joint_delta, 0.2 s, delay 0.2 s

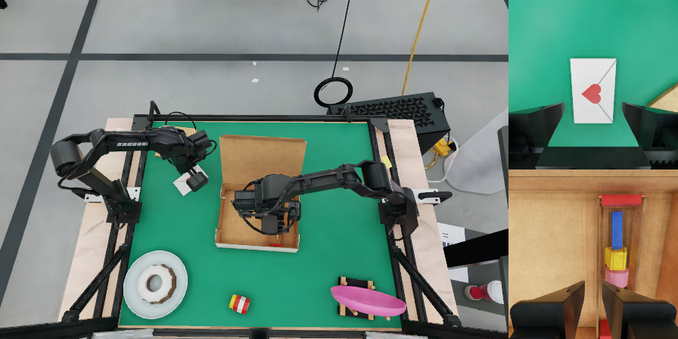R joints 4 129 105 -66 0 -83, -25 -29 57, 0 1 -100, -6 -100 -1, 17. L joints 30 89 50 -50 0 -11, 118 251 48, 0 0 -100, 76 65 0, 77. Camera -284 9 1012, 40 1 -91, 1 -100 -1

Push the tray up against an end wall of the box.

R506524518504500504483
